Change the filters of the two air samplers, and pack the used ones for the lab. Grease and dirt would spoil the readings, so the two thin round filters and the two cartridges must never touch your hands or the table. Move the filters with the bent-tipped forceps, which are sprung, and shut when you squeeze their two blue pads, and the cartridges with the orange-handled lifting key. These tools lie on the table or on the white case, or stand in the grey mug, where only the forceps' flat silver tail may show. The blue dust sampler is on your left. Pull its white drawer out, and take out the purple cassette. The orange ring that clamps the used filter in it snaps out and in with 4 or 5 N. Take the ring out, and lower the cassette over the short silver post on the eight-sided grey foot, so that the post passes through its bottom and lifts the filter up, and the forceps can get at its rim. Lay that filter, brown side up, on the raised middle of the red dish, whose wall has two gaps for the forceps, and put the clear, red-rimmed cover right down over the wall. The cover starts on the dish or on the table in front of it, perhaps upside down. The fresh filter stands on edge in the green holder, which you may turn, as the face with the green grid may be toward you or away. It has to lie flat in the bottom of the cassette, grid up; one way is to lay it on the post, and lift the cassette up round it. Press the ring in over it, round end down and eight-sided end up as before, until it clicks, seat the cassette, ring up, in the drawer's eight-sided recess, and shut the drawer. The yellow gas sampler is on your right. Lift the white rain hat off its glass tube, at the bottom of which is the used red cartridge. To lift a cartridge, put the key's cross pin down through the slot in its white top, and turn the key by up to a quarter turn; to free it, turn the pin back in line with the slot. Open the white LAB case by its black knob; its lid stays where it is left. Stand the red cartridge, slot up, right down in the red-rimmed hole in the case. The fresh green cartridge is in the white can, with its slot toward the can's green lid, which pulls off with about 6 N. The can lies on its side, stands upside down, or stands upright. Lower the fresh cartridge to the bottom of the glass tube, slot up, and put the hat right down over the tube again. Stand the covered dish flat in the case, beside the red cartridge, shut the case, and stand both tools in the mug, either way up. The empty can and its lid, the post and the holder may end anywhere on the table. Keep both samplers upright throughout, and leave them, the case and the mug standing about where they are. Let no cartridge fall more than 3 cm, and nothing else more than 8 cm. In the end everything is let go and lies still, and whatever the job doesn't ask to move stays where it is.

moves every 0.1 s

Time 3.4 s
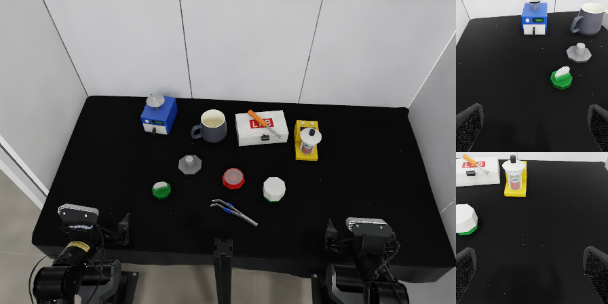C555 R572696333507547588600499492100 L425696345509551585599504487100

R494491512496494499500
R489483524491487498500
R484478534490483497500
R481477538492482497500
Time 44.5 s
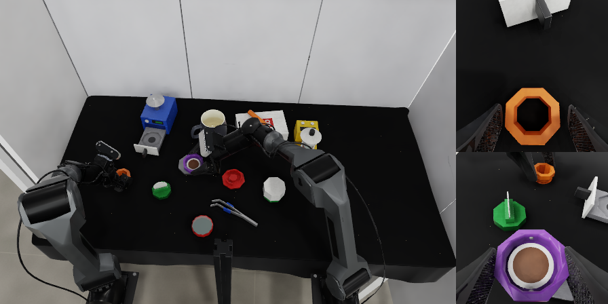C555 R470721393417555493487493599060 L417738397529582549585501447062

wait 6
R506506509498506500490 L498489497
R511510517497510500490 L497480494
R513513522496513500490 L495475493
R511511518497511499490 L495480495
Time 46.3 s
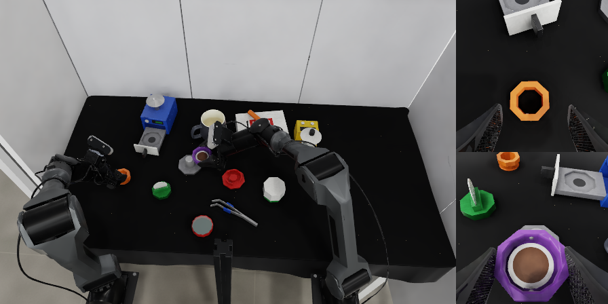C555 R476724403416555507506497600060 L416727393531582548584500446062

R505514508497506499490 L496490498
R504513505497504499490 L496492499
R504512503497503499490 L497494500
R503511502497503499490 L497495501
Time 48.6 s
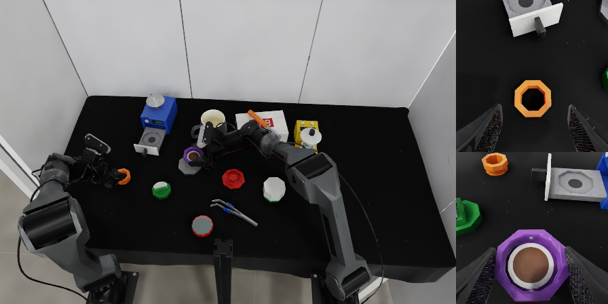C555 R469728406416554510512501599060 L414725393530582549584501447062

R487497499501498501490
R489497499
R492498498
R494497497
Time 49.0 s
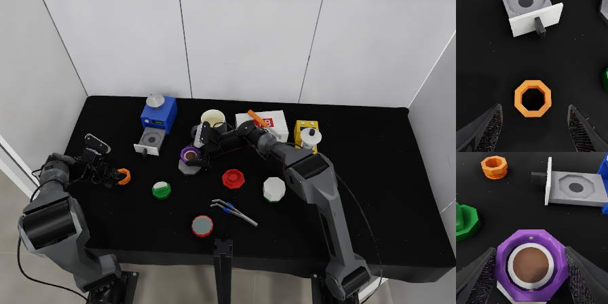C555 R467728407416553509512501599060 L414725393530582549584501447062

R495497497
R496497498
R496497498
R497498498
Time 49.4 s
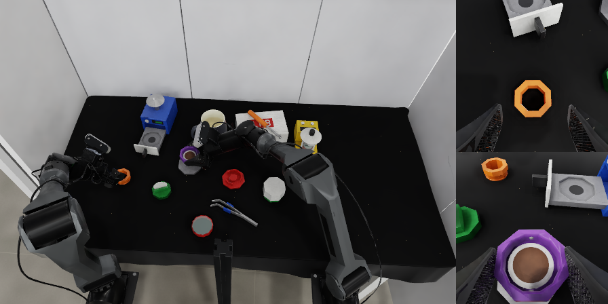C555 R466727407416553509511500599060 L414725393530582549584501447062

R498499498
R499500498
hold
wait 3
R500500500500500499490
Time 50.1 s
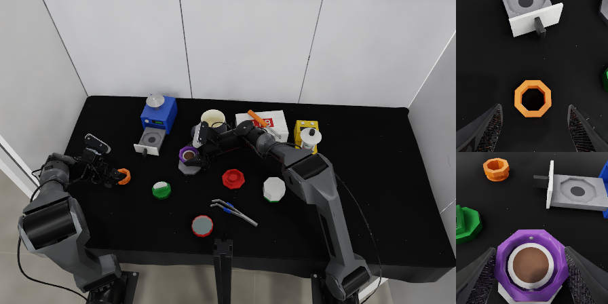C555 R466727406416553509511500599060 L414725393530582549584501447062

R500503500
R500506500
R500509500
R500511500
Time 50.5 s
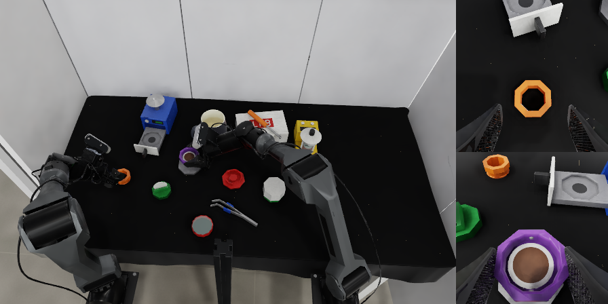C555 R466729406416554509510500599060 L414725393530582549584501447062

R500512501
R501513501
R501513502
R501513502
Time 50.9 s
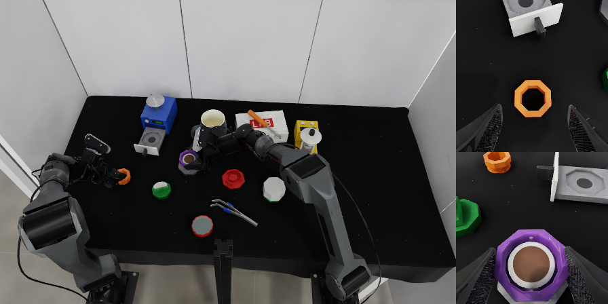C555 R465732406416554508509500600060 L414725393530582549584501447062

R502510503
R502510503
R502510503
R502509503
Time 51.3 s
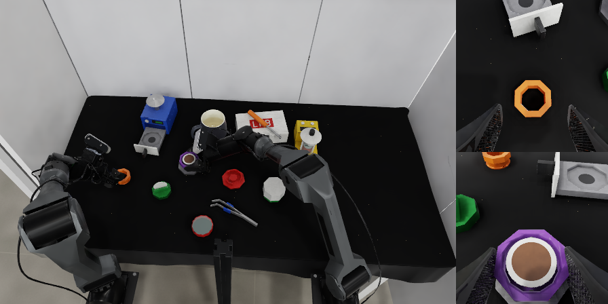C555 R465734406416554507509500600060 L414725393530582549584501447062

R502510503
R502511503
R502510503
R503508503
